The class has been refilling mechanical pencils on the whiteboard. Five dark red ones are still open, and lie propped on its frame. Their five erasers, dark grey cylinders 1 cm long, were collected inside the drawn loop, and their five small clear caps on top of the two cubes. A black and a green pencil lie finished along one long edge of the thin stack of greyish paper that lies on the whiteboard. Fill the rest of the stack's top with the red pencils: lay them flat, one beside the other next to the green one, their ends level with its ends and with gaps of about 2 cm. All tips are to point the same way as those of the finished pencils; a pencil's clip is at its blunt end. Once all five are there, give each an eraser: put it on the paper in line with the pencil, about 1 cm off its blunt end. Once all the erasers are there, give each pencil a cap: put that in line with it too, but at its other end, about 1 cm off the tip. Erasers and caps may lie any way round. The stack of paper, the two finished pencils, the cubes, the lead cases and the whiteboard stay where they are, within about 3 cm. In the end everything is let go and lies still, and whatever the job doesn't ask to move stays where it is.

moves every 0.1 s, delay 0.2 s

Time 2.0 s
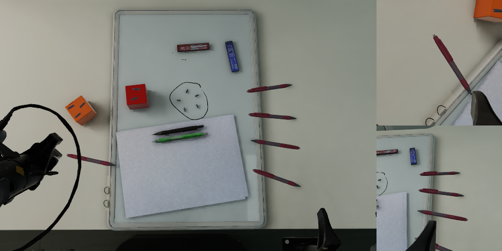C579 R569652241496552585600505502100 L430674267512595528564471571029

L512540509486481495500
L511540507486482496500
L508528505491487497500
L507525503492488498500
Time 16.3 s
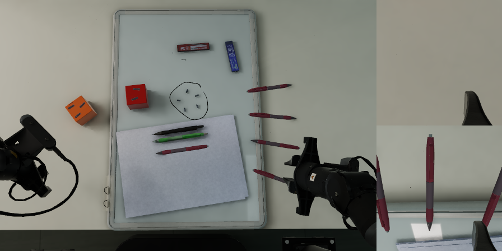C579 R556695261483597516486514402028 L414691262501600499573499432040

R499513495493508501500 L494498493
R499512495494507501500 L498498494
R499512496494508500500 L499498494
R500512495494508500500 L500498494
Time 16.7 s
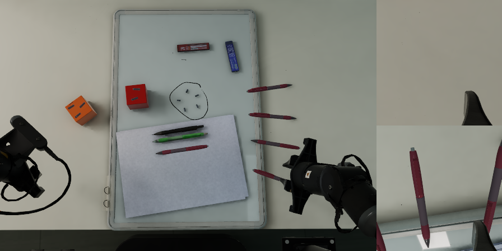C579 R555699260483598511476506403028 L411691262501600499575498434040

R500512495494508500500 L500498495
R500509496496505500500 L500499495
R500506496497503500500 L500499497
R500504497
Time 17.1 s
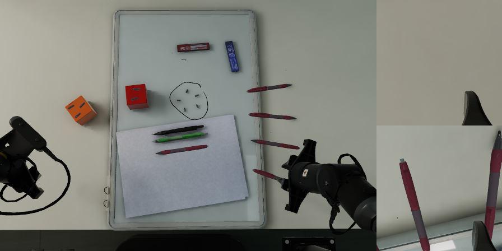C579 R555702260484598508468502405028 L411690261502600498575497434040

R500504496
R500504496
R500504496
R500503497
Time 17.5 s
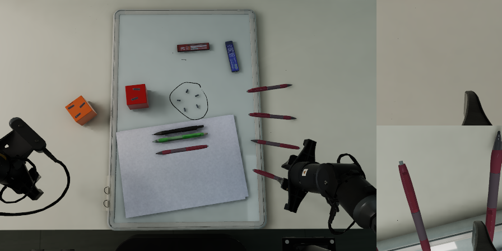C579 R555702260484598507467502406028 L411690260502600497575497434040

R500502498
hold
hold
hold
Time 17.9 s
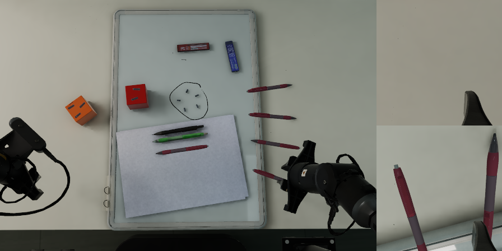C579 R555703259484599506466500406028 L411690260502600498575497434040

hold
R498512499
R497525498500498500500
R497529498
R498526500502497501500
R499519502502498501500
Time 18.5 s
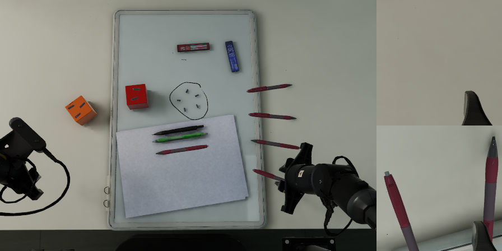C579 R555708258484599505466499406028 L411690260502600498575497434040

R500514502502498500500
R500508502
R500505501
R500501501501499500472
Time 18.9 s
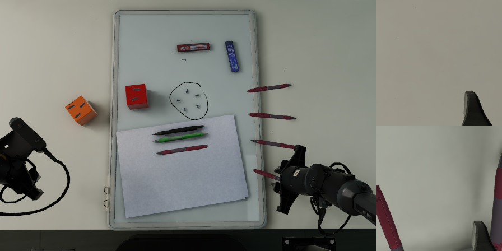C579 R554714258483598506467500405028 L411690260502600497575497434040

R500498500500499500472
R500487500500499500486
R500476500500499500492
R497465501501491499492
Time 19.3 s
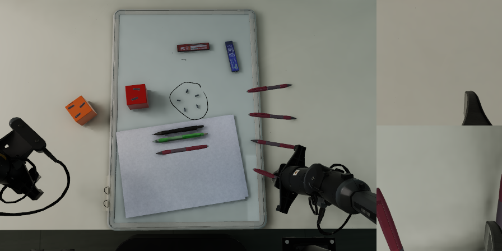C579 R554715259483598506467501406009 L411690260502600498575497434040

R493460503502482497492
R484464507503476496492
R477469509504474495492
R471476512504474495492
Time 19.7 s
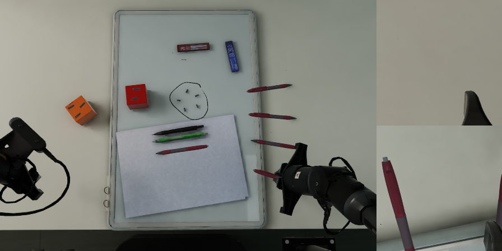C579 R552706258484598505476501403009 L411690260502600498575497434040

R467481513504474496492
R465486514504474496492
R464491513503474495492
R464494512503473495492
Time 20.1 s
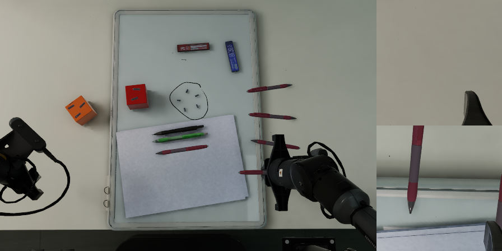C579 R542699262486599505505506400009 L411690260502600498575497434040

R464494513503472495492
R464494513503472495492
R464494513502472495492
R464495513502472495492
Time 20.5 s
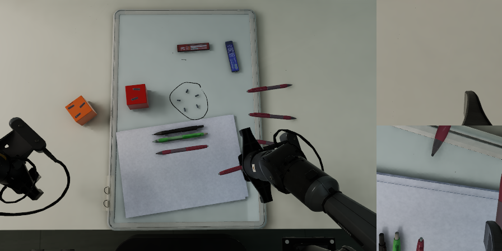C579 R530698265488599504532507406009 L411690260502600498575497434040

R464495513502472495492
R464495513502472495492
R464494514502472495492
R464494514502472495492
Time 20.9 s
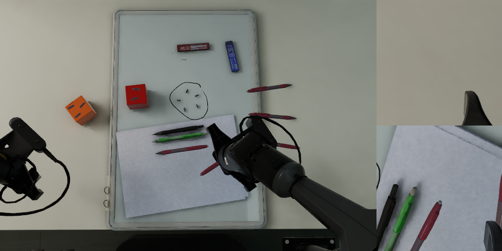C579 R519698268491600502555507417009 L411690260502600498575497434040

R464493514502472495492
R466493513502473496492
R471493511501475496492
R479494509501480497492
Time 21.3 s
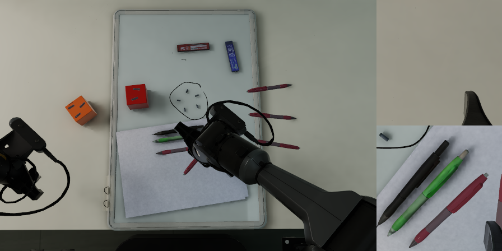C579 R505698272495600501579505439009 L411690260502600497575497434040

R483494508501482497492
R486494508501484497492
R487494507502486497492
R491494506502489498492
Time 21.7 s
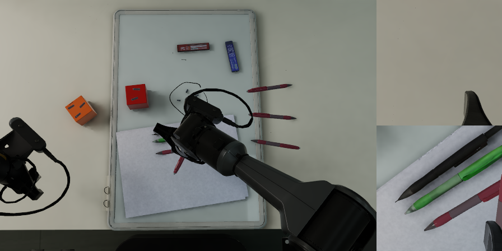C579 R497698274497600499590503457009 L411690260502600498575497434040

R495494505502469498492
R498494505503448498492
R500494505503432498492
R501494505503427498492
